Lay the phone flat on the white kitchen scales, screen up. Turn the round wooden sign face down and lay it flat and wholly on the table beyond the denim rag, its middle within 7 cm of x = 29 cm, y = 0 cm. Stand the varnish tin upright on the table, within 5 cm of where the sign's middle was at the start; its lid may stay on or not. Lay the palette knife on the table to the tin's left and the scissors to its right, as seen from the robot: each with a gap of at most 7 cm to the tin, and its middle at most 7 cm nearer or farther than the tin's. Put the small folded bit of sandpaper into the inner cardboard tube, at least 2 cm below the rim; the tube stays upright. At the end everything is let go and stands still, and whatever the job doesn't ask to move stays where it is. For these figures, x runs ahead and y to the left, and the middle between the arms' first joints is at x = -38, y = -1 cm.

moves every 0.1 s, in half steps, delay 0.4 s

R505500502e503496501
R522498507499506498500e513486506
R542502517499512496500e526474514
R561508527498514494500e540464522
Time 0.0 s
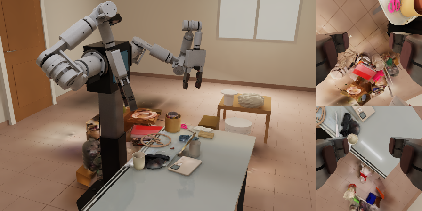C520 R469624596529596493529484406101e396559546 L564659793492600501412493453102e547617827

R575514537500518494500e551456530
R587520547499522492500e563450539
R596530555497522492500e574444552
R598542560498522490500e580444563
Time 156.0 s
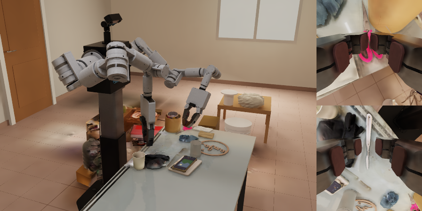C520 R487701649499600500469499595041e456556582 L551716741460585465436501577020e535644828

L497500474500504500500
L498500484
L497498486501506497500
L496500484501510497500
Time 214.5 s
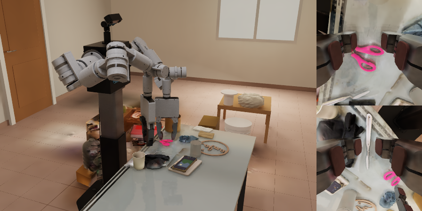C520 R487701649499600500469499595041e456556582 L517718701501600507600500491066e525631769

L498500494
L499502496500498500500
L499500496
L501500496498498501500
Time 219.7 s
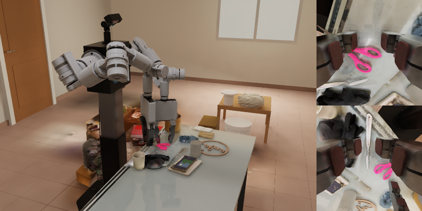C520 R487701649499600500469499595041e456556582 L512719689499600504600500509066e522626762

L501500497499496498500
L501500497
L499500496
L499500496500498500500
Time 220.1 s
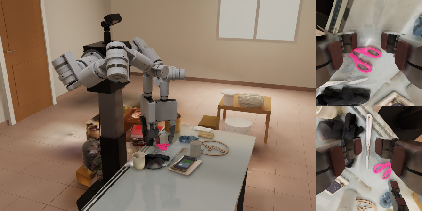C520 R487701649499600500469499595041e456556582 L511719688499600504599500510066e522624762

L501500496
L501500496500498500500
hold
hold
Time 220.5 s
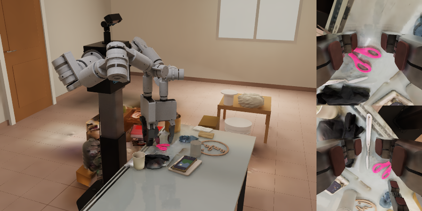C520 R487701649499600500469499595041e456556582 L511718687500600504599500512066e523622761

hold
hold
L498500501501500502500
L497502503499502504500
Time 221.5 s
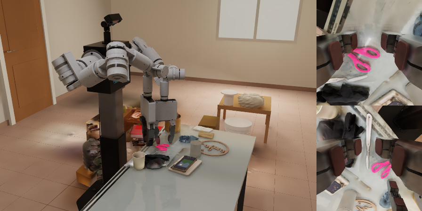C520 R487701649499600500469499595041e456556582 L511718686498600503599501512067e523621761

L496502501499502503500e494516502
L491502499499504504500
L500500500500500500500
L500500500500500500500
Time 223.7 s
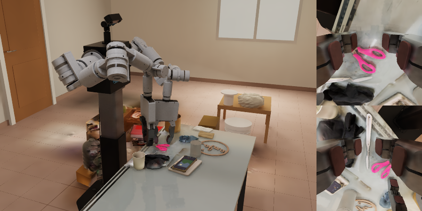C520 R487701649499600500469499595041e456556582 L508718686490599504599509510066e524620761

hold
hold
hold
hold
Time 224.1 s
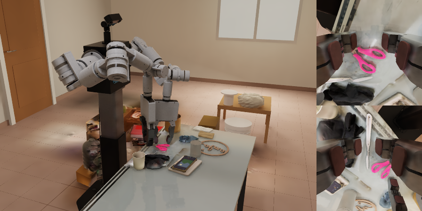C520 R487701649499600500469499595041e456556582 L508718686490599504599509510068e524620761

hold
hold
hold
hold
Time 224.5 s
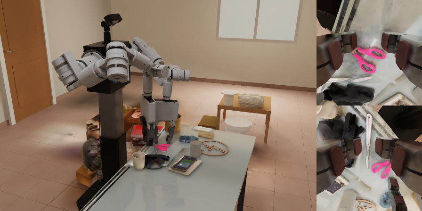C520 R487701649499600500469499595041e456556582 L508718686490599504599509510067e524620761

hold
hold
hold
hold
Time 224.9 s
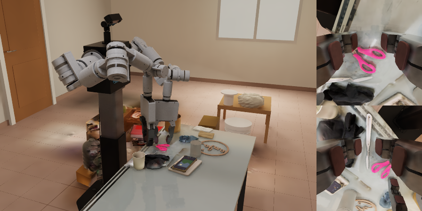C520 R487701649499600500469499595041e456556582 L508718686490599504599509510066e524620761

hold
hold
hold
hold
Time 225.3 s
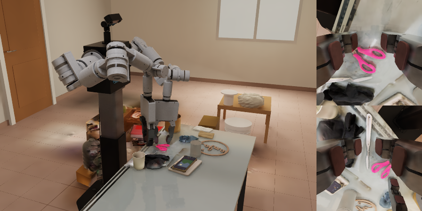C520 R487701649499600500469499595041e456556582 L508718686490599504599509510065e524620761

hold
hold
hold
hold
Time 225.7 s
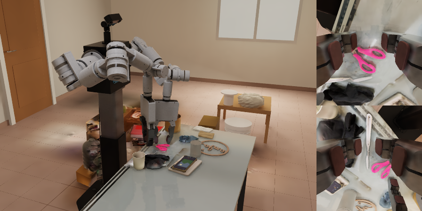C520 R487701649499600500469499595041e456556582 L508718686490599504599509510066e524620761

hold
hold
hold
hold
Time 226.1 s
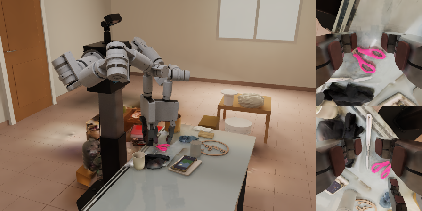C520 R487701649499600500469499595041e456556582 L508718686490599504599509510068e524620761

hold
hold
hold
hold
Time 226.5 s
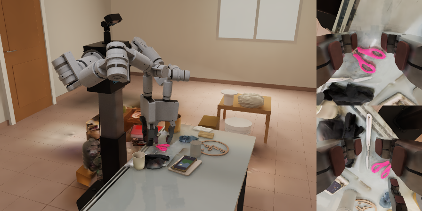C520 R487701649499600500469499595041e456556582 L508718686490599504599509510067e524620761

hold
hold
hold
hold
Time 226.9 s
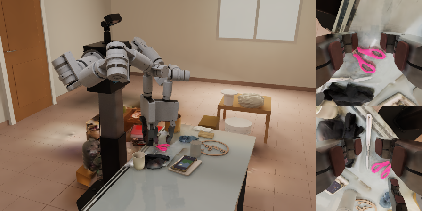C520 R487701649499600500469499595041e456556582 L508718686490599504599509510065e524620761

hold
hold
hold
hold
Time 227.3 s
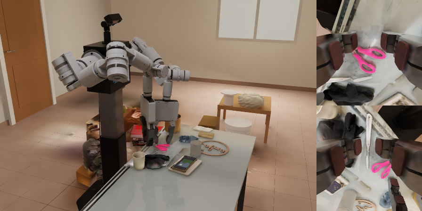C520 R487701649499600500469499595041e456556582 L508718686490599504599509510065e524620761

hold
hold
hold
hold
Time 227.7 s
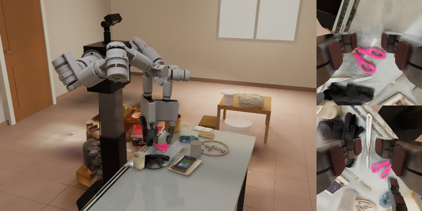C520 R487701649499600500469499595041e456556582 L508718686490599504599509510067e524620761

hold
hold
hold
hold
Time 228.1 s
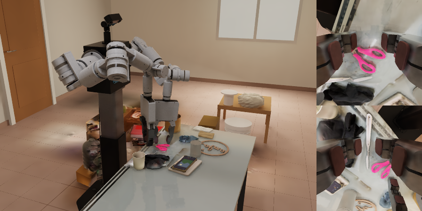C520 R487701649499600500469499595041e456556582 L508718686490599504599509510068e524620761

hold
hold
hold
hold
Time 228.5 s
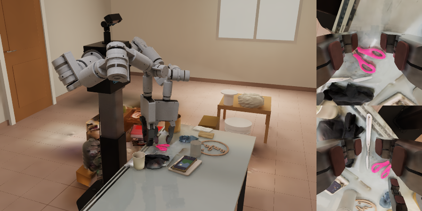C520 R487701649499600500469499595041e456556582 L508718686490599504599509510066e524620761

hold
hold
hold
hold
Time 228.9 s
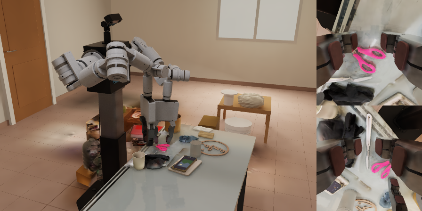C520 R487701649499600500469499595041e456556582 L508718686490599504599509510065e524620761

hold
hold
hold
hold
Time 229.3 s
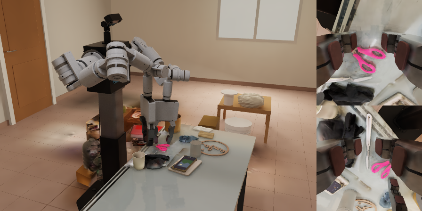C520 R487701649499600500469499595041e456556582 L508718686490599504599509510068e524620761

hold
hold
hold
hold
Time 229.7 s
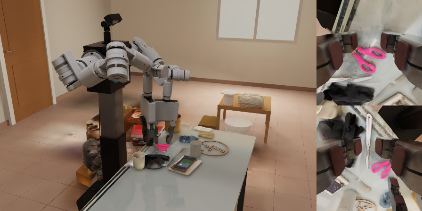C520 R487701649499600500469499595041e456556582 L508718686490599504599509510066e524620761

hold
hold
hold
hold
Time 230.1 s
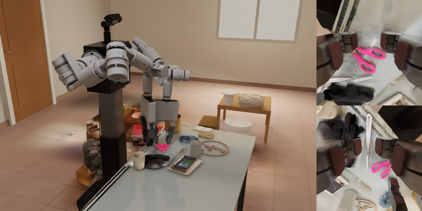C520 R487701649499600500469499595041e456556582 L508718686490599504599509510065e524620761

hold
hold
hold
hold
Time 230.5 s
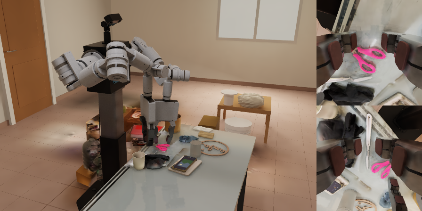C520 R487701649499600500469499595041e456556582 L508718686490599504599509510068e524620761

hold
hold
hold
hold
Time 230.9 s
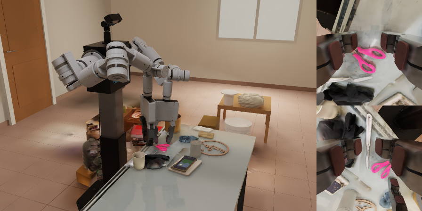C520 R487701649499600500469499595041e456556582 L508718686490599504599509510066e524620761

hold
hold
hold
hold
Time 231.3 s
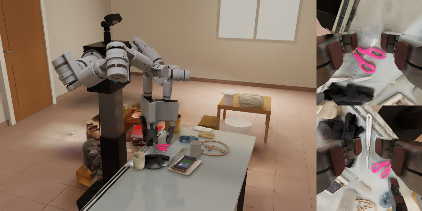C520 R487701649499600500469499595041e456556582 L508718686490599504599509510065e524620761

hold
hold
hold
hold
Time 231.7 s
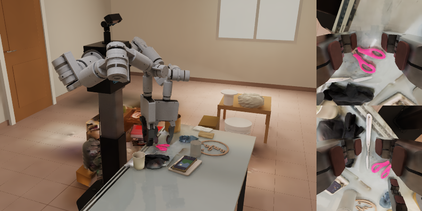C520 R487701649499600500469499595041e456556582 L508718686490599504599509510068e524620761

hold
hold
hold
hold
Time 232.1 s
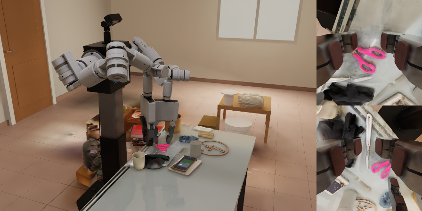C520 R487701649499600500469499595041e456556582 L508718686490599504599509510067e524620761

hold
hold
hold
hold
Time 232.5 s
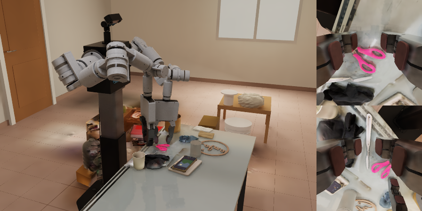C520 R487701649499600500469499595041e456556582 L508718686490599504599509510065e524620761

hold
hold
hold
hold
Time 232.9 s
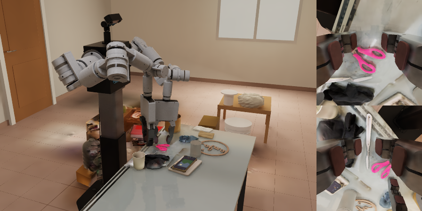C520 R487701649499600500469499595041e456556582 L508718686490599504599509510068e524620761

hold
hold
hold
hold
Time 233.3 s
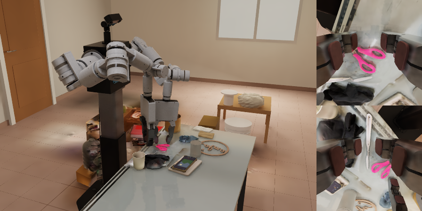C520 R487701649499600500469499595041e456556582 L508718686490599504599509510066e524620761

hold
hold
hold
hold
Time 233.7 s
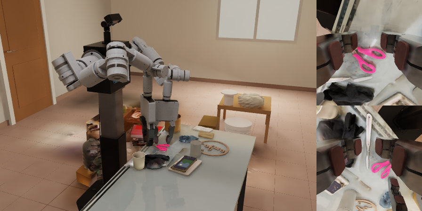C520 R487701649499600500469499595041e456556582 L508718686490599504599509510065e524620761

hold
hold
hold
hold
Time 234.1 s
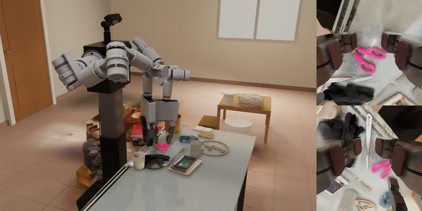C520 R487701649499600500469499595041e456556582 L508718686490599504599509510068e524620761

hold
hold
hold
hold
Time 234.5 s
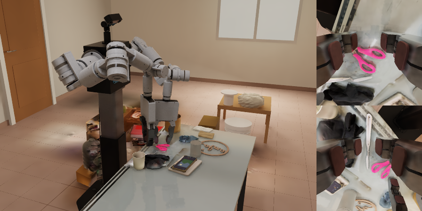C520 R487701649499600500469499595041e456556582 L508718686490599504599509510066e524620761

hold
hold
hold
hold
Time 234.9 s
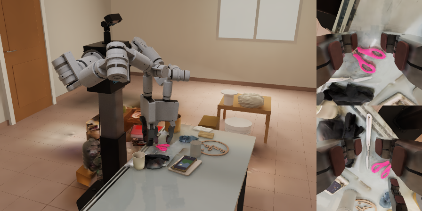C520 R487701649499600500469499595041e456556582 L508718686490599504599509510065e524620761

hold
hold
hold
hold
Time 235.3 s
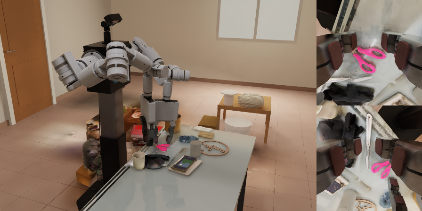C520 R487701649499600500469499595041e456556582 L508718686490599504599509510068e524620761

hold
hold
hold
hold
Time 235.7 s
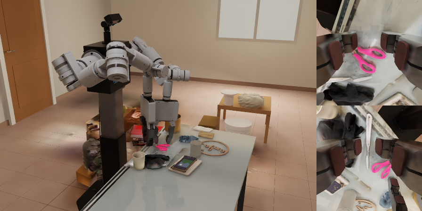C520 R487701649499600500469499595041e456556582 L508718686490599504599509510066e524620761

hold
hold
hold
hold
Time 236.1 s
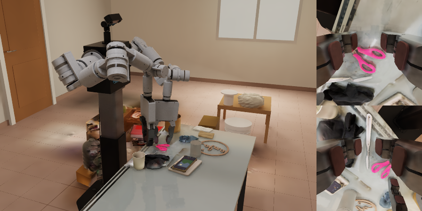C520 R487701649499600500469499595041e456556582 L508718686490599504599509510065e524620761

hold
hold
hold
hold
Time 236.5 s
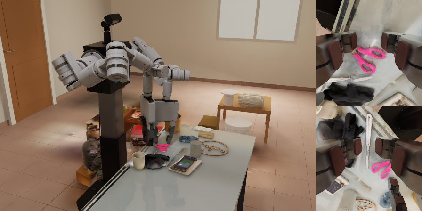C520 R487701649499600500469499595041e456556582 L508718686490599504599509510068e524620761

hold
hold
hold
hold
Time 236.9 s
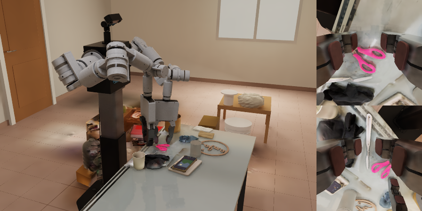C520 R487701649499600500469499595041e456556582 L508718686490599504599509510066e524620761

hold
hold
hold
hold
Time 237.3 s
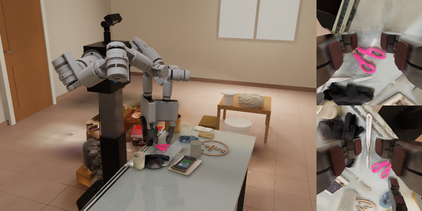C520 R487701649499600500469499595041e456556582 L508718686490599504599509510065e524620761

hold
hold
hold
hold
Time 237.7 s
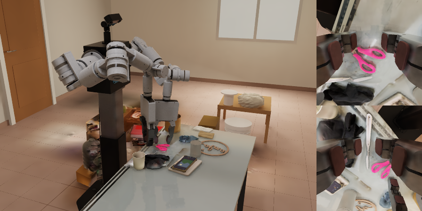C520 R487701649499600500469499595041e456556582 L508718686490599504599509510068e524620761

hold
hold
hold
hold
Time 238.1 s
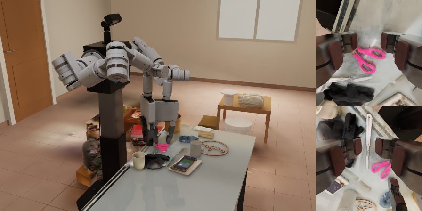C520 R487701649499600500469499595041e456556582 L508718686490599504599509510066e524620761

hold
hold
hold
L500476500
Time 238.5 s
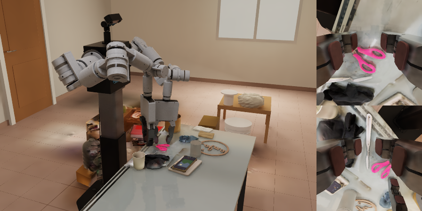C520 R487701649499600500469499595041e456556582 L508718686490599504599509510065e524620761

L500452500
L503430501499500498500
L506414504
L519406517498500494500
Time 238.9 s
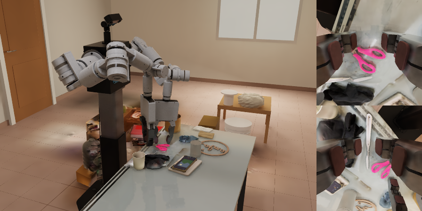C520 R487701649499600500469499595041e456556582 L508718686490599504599509510068e524620761

L529404528497498491500
L531404533495500491500
L533406539497500492500e518480519
L538412546497500492500e518486521
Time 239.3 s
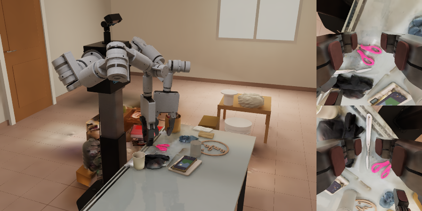C520 R487701649499600500469499595041e456556582 L509702688491600504599508510067e526613761

L538420552495500493500
L531450538
L520480525
L514488521
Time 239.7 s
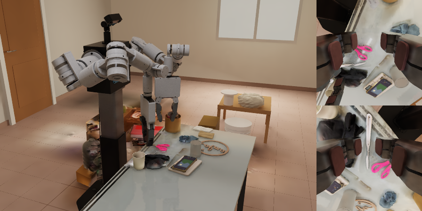C520 R487701649499600500469499595041e456556582 L515682696497600502599503510065e531606765

L514486521500502500500
L514486521
L514488521e505508509
L514488521499500498500e503510509
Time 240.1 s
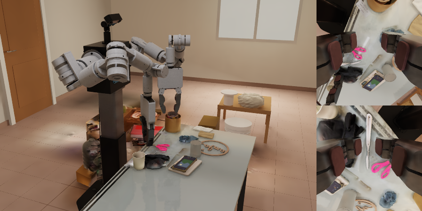C520 R487701649499600500469499595041e456556582 L521672704500600500599500511068e535603771

L511488513
L511492517
L514494522500502500500
L514494522
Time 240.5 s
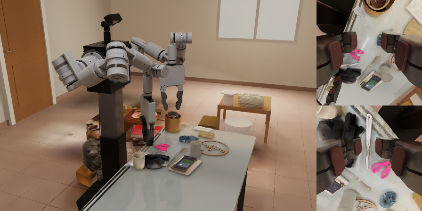C520 R487701649499600500469499595041e456556582 L524669708500600500600500510068e537603773

L514494522
L515494524
L515494524500502500500e504514511
L514494522e502516510
